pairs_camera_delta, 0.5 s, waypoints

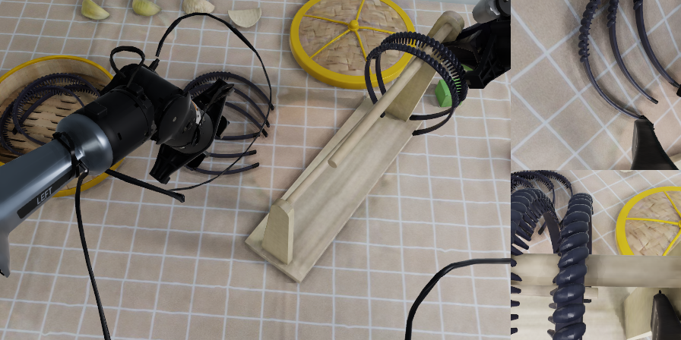R 250 -159 741, -61 -11 78, 61 -69 38, 11. L -65 -39 776, 18 12 98, 59 -81 -1, 23. Camera 753, 0 -50 -86

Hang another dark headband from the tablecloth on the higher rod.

R: position x=+0 y=+0 z=+0 rotation rx=+0.1 ry=+0.0 rz=+0.0 grip=-5 | L: position x=-14 y=+11 z=+18 rotation rx=-20.6 ry=-13.0 rz=-25.5 grip=+1
